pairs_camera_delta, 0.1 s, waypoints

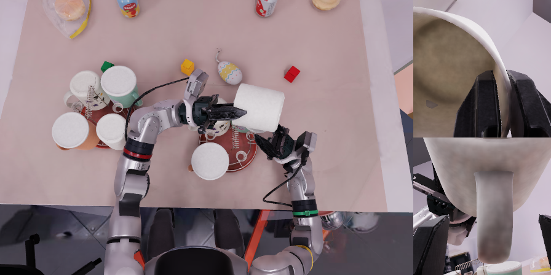R 127 -24 646, -67 -56 -49, 34 -81 47, 55. L 71 -53 562, 93 0 -36, -31 49 -82, 7. Camera 853, 2 -26 -97

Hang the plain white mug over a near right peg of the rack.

R: position x=-12 y=-4 z=-3 rotation rx=+0.1 ry=+0.0 rz=-0.2 grip=-40 | L: position x=+0 y=+1 z=+0 rotation rx=+0.1 ry=-0.2 rz=+0.2 grip=-7
